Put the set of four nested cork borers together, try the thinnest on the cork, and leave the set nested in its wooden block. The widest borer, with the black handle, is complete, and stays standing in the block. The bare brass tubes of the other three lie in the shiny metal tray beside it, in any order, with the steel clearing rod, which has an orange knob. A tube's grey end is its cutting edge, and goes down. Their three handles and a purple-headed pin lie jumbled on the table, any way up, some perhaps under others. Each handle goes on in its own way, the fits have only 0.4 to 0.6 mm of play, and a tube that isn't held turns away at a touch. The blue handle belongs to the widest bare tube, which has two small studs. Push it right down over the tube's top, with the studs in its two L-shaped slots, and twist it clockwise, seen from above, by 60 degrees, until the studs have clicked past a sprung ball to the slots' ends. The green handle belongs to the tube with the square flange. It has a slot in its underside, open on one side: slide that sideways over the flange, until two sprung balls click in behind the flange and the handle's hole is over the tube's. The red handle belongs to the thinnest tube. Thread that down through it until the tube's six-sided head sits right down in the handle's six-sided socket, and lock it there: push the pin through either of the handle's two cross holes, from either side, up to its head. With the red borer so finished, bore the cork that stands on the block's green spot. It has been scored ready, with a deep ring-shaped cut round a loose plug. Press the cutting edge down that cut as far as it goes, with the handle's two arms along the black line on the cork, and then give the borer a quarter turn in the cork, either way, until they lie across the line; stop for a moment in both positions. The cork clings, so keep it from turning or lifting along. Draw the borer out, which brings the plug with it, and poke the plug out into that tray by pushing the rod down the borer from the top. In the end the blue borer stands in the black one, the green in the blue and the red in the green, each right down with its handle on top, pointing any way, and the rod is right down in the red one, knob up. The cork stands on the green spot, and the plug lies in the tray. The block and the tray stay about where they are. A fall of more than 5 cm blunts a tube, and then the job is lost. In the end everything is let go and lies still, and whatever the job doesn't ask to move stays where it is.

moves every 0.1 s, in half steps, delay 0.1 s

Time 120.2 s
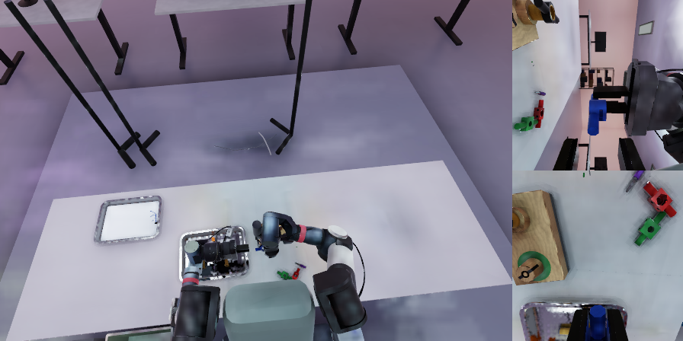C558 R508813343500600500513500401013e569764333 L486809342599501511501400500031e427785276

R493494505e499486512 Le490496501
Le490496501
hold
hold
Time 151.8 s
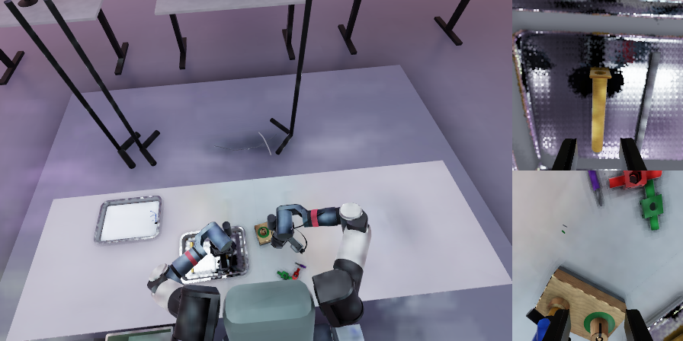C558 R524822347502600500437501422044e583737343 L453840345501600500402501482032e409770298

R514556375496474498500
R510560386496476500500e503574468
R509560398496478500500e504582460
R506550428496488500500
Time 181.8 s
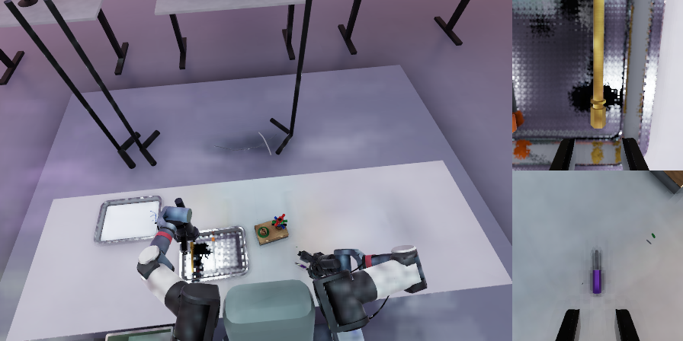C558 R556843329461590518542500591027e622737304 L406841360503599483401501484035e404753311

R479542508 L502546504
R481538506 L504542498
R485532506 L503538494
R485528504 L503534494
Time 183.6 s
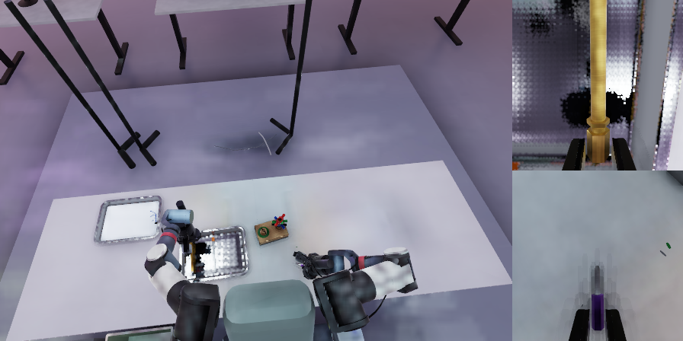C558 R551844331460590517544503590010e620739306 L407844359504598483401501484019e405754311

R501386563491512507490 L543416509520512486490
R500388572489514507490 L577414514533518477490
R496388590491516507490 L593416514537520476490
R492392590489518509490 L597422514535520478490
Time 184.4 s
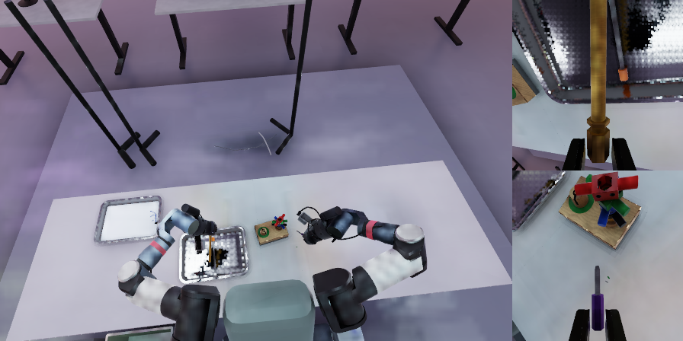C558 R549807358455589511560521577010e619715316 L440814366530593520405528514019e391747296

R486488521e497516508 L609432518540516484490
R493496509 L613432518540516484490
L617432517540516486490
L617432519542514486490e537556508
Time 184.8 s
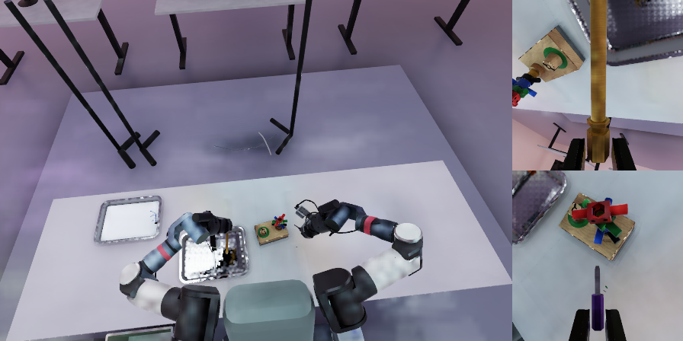C558 R547805362454588511561522576010e618717317 L465798370544579543411531535019e393752296

L621432517542514486490e549568511
L619434517542512486490
L619436517543512489490
L623436517545512489490
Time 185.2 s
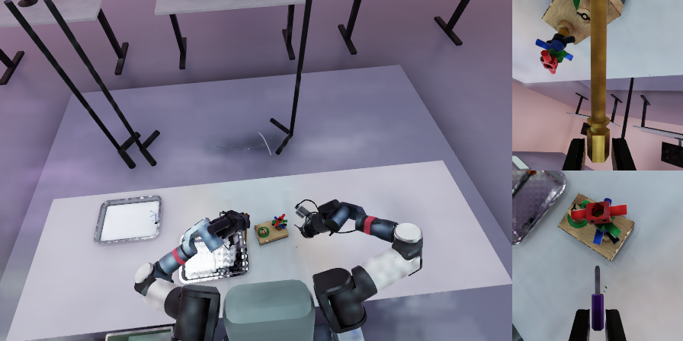C558 R547805362454588511561522576010e618717317 L488786375554559560417523551019e405764298

L625438515545510489490e596574508
L625438515547508491490e608574502
L617452515547506491490
L609464512547504491490
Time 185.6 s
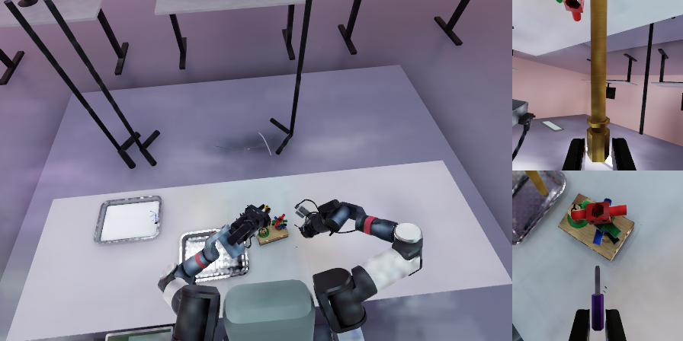C558 R547805362454588511561522576010e618717317 L512773379560532574421507561019e422776299

L576492506531502495490
L550508501514502498490
L520508504506500499490
L508502501e513508489
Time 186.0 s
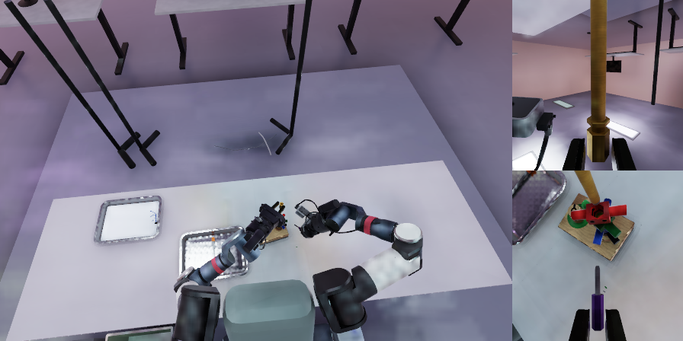C558 R547805362454588511561522576010e618717317 L523773380561519577422500562019e433782297

Le507506491
hold
hold
hold
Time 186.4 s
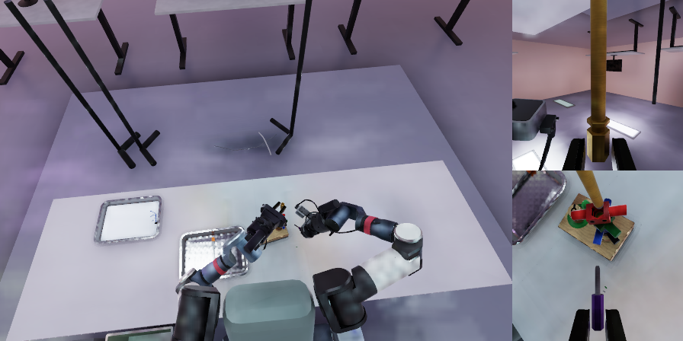C558 R547805362454588511561522576010e618717317 L523773380561519577422500563019e434783295

L494508495
L491518491
L493518493
L498514496
L500512498
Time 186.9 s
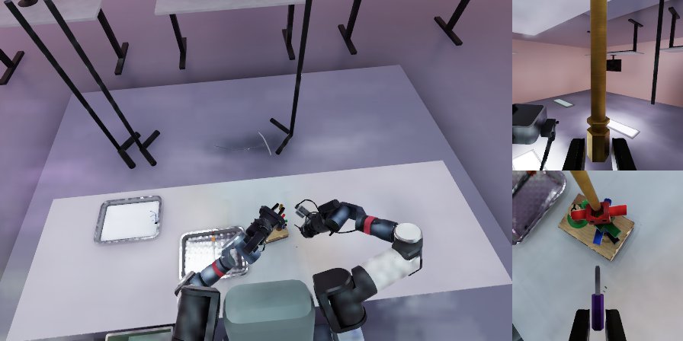C558 R547805362454588511561522576010e618717317 L522775379561518577422500562019e433783293

L500514498
L502512498
L502512498
L502510498
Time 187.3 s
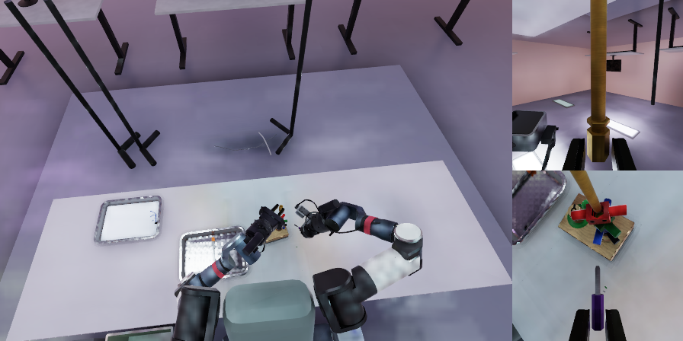C558 R547805362454588511561522576010e618717317 L522778379561518577422500562019e433784292

L500510498
L502506496
L502504498
hold
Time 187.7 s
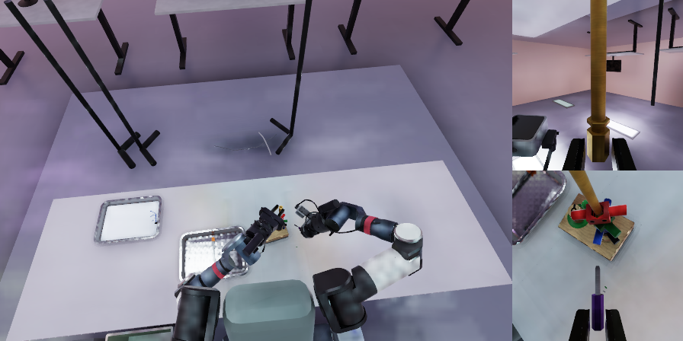C558 R547805362454588511561522576010e618717317 L522779379561518577422500562019e433784292

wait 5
L502500498
L502500496
L502502498
L500504498
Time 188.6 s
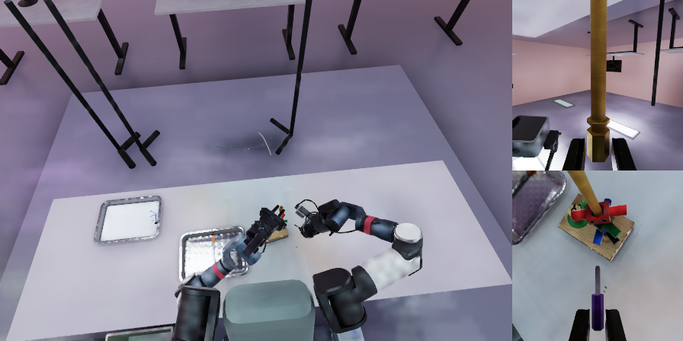C558 R547805362454588511561522576010e618717317 L523779379561518577422500562019e433784292

L500504500
L500506500
L500504500
L500504500
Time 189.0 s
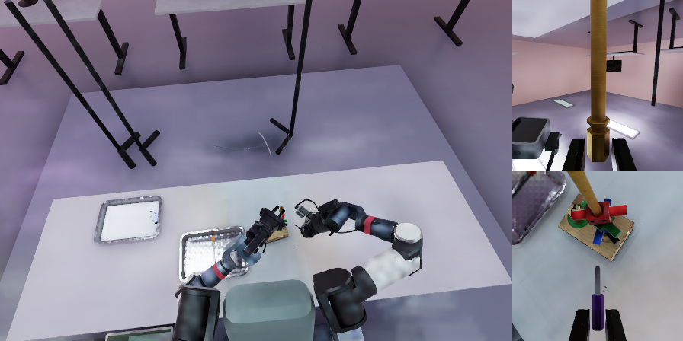C558 R547805362454588511561522576010e618717317 L523780379561518577422500562019e434784291

L500504500
L500504498
L500504498
L500504500
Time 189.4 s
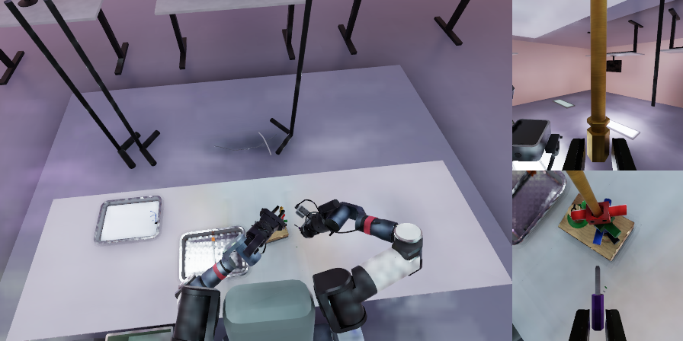C558 R547805362454588511561522576010e618717317 L523781378561518577422500562019e434784291

L500506500e493496505
L500506500e493496505
L500506500
L498506500
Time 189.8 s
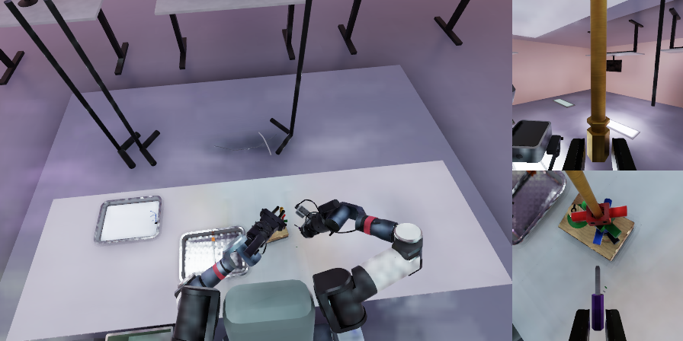C558 R547805362454588511561522576010e618717317 L523781378561518577422500562019e433784291

L498508500
L498510500
L498512500
L498514500
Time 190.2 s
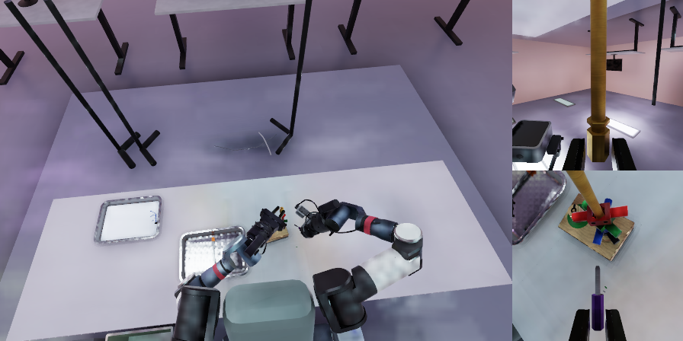C558 R547805362454588511561522576010e618717317 L523781378562517577422500563019e433784291

L500500500500500500490
hold
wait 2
L500496500
L500492500
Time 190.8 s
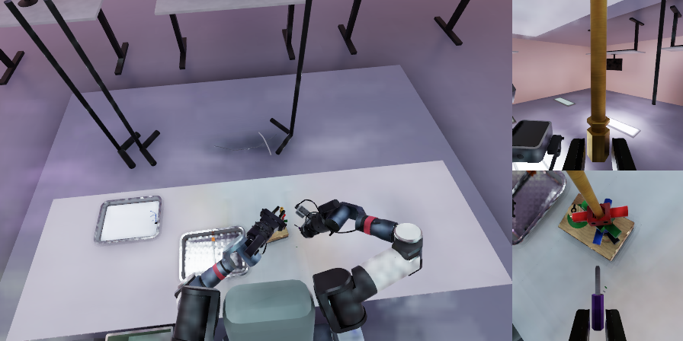C558 R547805362454588511561522576010e618717317 L523781378562517577422500563019e433784291

L500484500
L500480500
L500492500
L500504502
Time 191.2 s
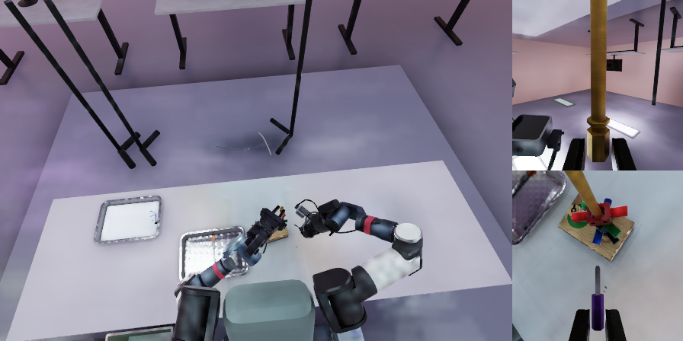C558 R547805362454588511561522576010e618717317 L523779378562517577422500563019e433784292

L498506502
hold
hold
hold
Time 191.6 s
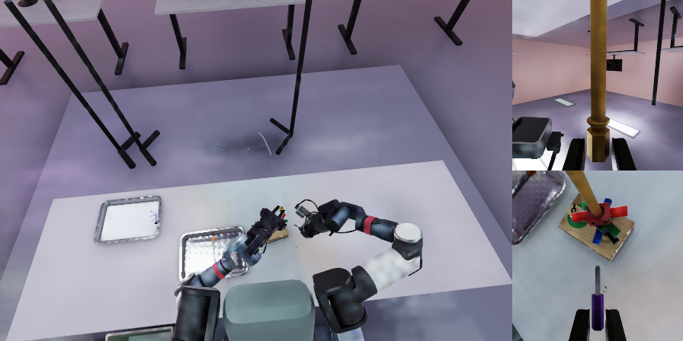C558 R547805362454588511561522576010e618717317 L523780378562517577422500563019e433784292

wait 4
L500498502
L502498502
L502500502498498502490
L502500504
L502498504
L502500504498498502490
hold
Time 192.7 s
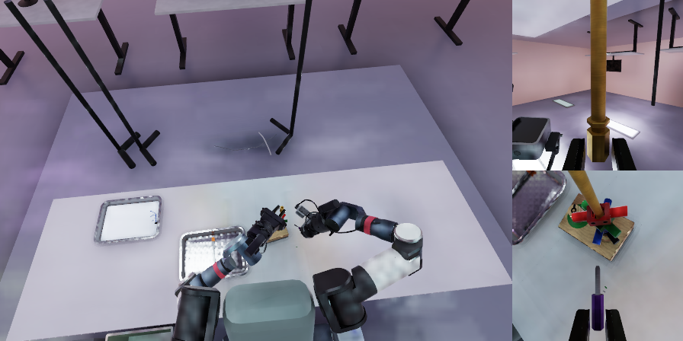C558 R547805362454588511561522576010e618717317 L523780379561519577421500562019e434784292

L502502500
L500504500
L500506500
L498506500
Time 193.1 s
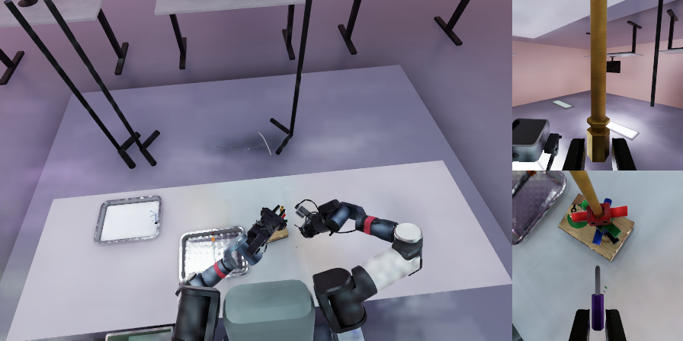C558 R547805362454588511561522576010e618717317 L523780379560519577421500562019e434784293

L498506500
L498506500
L496506500
L498506500
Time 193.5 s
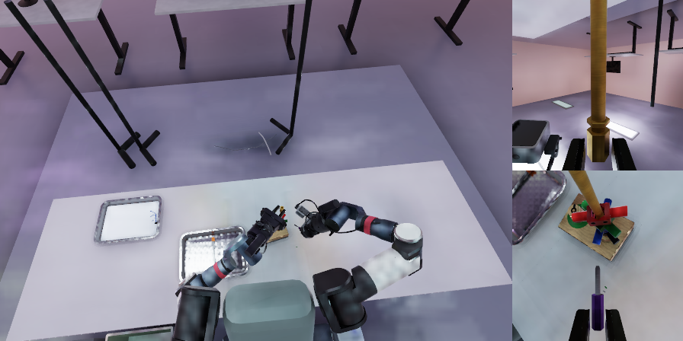C558 R547805362454588511561522576010e618717317 L523780379560519577421500562019e434784292

L498506500
L500506500e493496505
L500508500e493496505
L500508500
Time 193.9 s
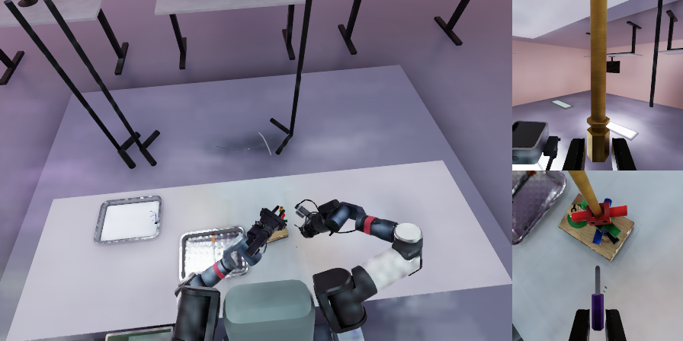C558 R547805362454588511561522576010e618717317 L523781379560519578421500561019e433784292

L500508500
L500508500
L500508500
L500508498
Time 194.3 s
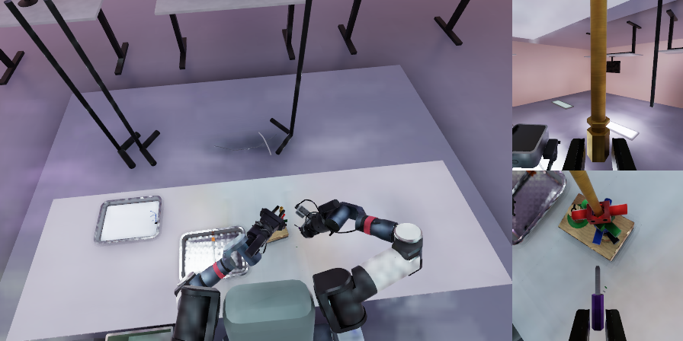C558 R547805362454588511561522576010e618717317 L523782379560519577421499562019e433783293

L500508498
L502510498
L502508500
L502508498
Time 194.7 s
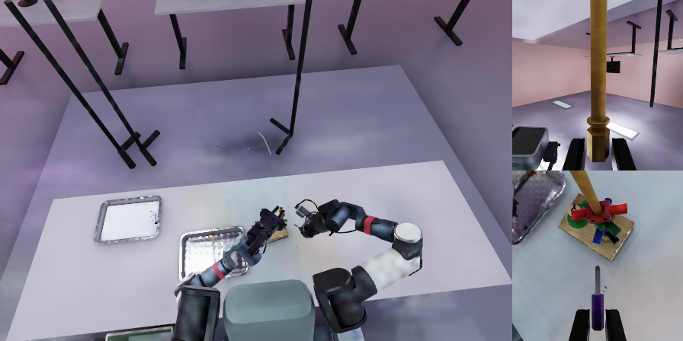C558 R547805362454588511561522576010e618717317 L523783379560519578421499561019e433784292

L500508498
L500506498
L500506500
L502504500
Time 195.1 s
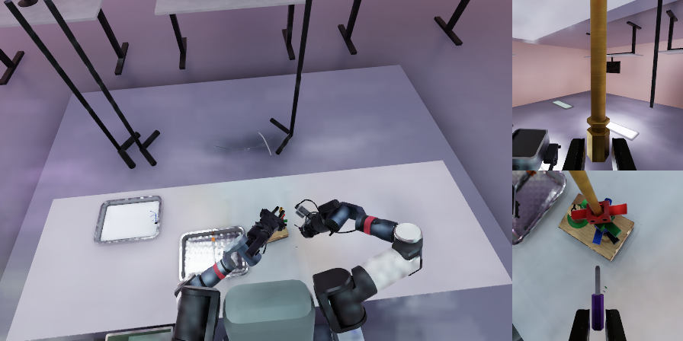C558 R547805362454588511561522576010e618717317 L523783379560519577421499562019e433784292

hold
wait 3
L500516500
L500532500
L500558498
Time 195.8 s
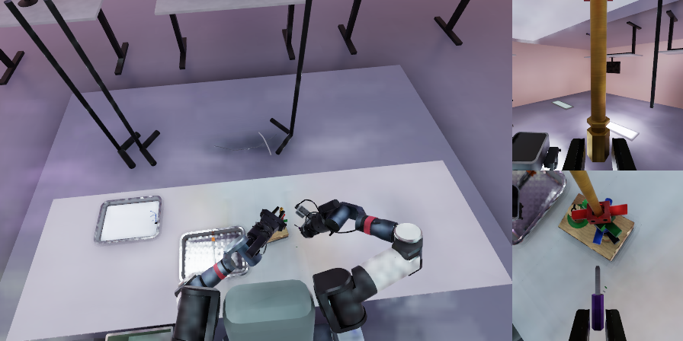C558 R547805362454588511561522576010e618717317 L523786379560519577421499561019e434784290

L500572498
L498580498
L496580500
L498562500
